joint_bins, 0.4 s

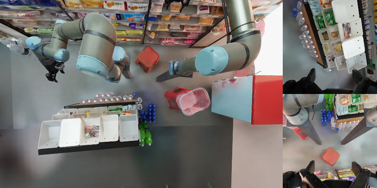R joints 106 -97 100 -78 -86 16, 310 -55 183, -27 0 -96, 0 100 0, 88. L joints 170 -91 128 -126 -57 0, -206 741 26, -54 8 -84, -83 14 54, 88. Camera -249 152 940, -3 -6 -100, 10 -99 6

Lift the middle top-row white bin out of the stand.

128 128 128 128 128 128 255 147 156 127 104 140 122 255
